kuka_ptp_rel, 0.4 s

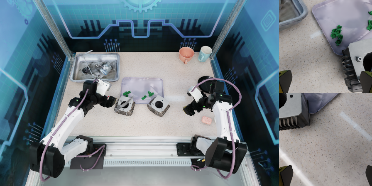R joints -15 62 48 -57 -30 -55, 233 -284 145, 39 41 -82, 71 -70 -1, 92. L joints -15 60 43 -31 10 10, 280 198 159, 59 -33 -74, -49 -87 0, 86. Camera -169 2 960, 50 1 -86, 0 -100 -1

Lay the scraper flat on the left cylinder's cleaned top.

R: GRIP(92.9)
L: PTP_REL {A1 5.43, A2 -0.20, A3 0.53, A4 -0.86, A5 1.75, A6 1.60}
L: GRIP(93.0)
